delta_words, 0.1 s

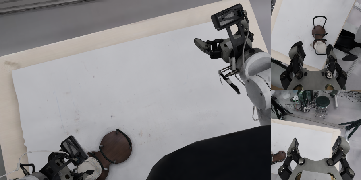R 212 839 332, -35 57 75, 91 0 42, 120. L -152 953 -5, 48 78 41, 64 0 -77, 73. Camera 1151, 0 98 20, 100 0 0

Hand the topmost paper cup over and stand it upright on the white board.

L right 4 down 3 near 11 cw 3 close 1
